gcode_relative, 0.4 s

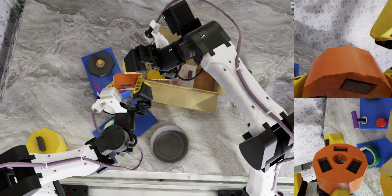R 318 43 262, -12 76 -64, 21 -61 -76, 92. L 301 77 236, 100 -2 6, -5 -86 51, 80. Camera -3 -5 935, 35 3 -94, 4 -100 -2

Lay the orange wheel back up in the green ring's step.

T1 G91 G1 X-3.2 Y9.3 Z-9.7 A-0.1 B0.2 C0.0 S92.4
T2 G91 G1 X0.0 Y-0.3 Z0.0 A0.0 B0.0 C0.0 S40.0
